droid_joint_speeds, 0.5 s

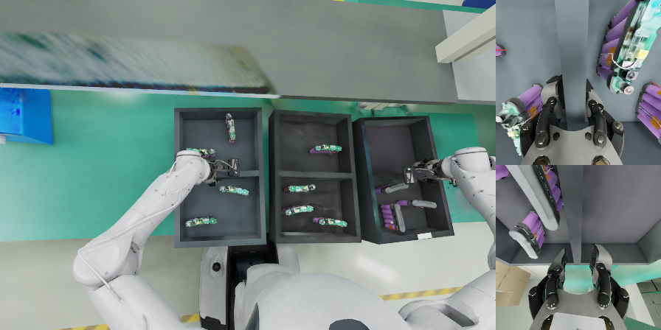R joints 21 -28 -54 -54 -96 -53 -20, 402 -643 156, 1 -19 -98, 100 6 0, 45. L joints 31 -42 -10 -81 53 -47 -29, 399 210 71, 1 -37 -93, -100 -3 0, 25. Camera 299 204 994, 15 -13 -98, -2 -99 12

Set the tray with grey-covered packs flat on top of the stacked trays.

[0.00, 0.00, 0.00, 0.00, 0.00, 0.00, 0.00, 0.64, -0.10, 0.07, 0.09, -0.09, -0.11, 0.01, -0.04, 1.00]
